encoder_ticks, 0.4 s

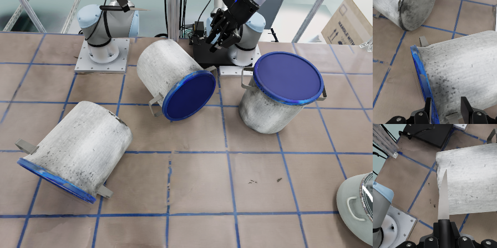R joints 97 -115 97 -60 -77 -112, 225 -154 414, -22 21 -95, 88 47 -10, 17. L joints -83 -56 -121 -89 58 80, 302 127 340, 11 -52 -85, -97 -25 2, 40. Camera 867 4 795, -49 6 -87, 2 100 6
3148,740,3150,1362,1169,776,17,1100,1408,671,1039,2711,2960,40

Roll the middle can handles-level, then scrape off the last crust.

3135,746,3154,1359,1172,767,0,1100,1408,671,1039,2711,2960,40
